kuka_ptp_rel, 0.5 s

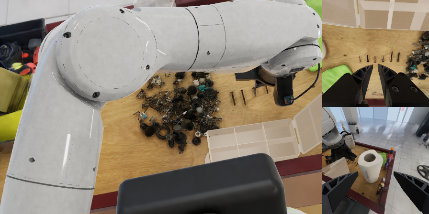R joints 12 56 -7 -129 55 31 48, 262 -408 232, 76 31 -58, 39 -92 2, 89. L joints 164 110 -143 -72 -14 -4 -55, 388 -162 52, 21 0 -98, 0 100 0, 22. Camera -3 -14 869, 42 9 -90, -13 -98 -16

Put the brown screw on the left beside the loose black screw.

L: PTP_REL {A1 -2.64, A2 -1.04, A3 -1.87, A4 -1.27, A5 -1.17, A6 -0.62, A7 -1.60}
L: GRIP(22.5)
